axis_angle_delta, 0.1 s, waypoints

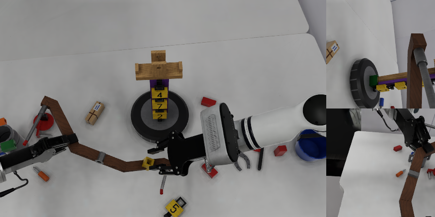R 302 -37 174, 6 81 -58, 99 0 10, 28. L 359 139 183, 41 -85 -32, -6 -38 92, 14. Camera 93 -28 799, 46 -5 -89, -11 -99 0

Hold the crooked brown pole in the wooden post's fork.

right position: 0.0 -4.6 1.8; rotation: 0.35 0.27 -0.90 19.3; gripper: 2.7
left position: 2.7 -2.7 3.0; rotation: 0.17 -0.53 -0.83 1.2; gripper: 0.0
